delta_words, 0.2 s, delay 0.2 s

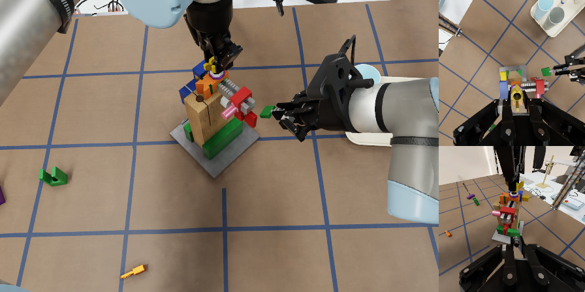R 100 581 339, -64 66 38, 52 1 86, 17. L -30 516 414, 2 100 -2, 64 -3 -77, 28. Camera 809, -4 91 41, 100 4 0

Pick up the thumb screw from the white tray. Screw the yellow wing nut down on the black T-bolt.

R right 0 close 17 L down 2 tipaway 1 cw 24 close 28
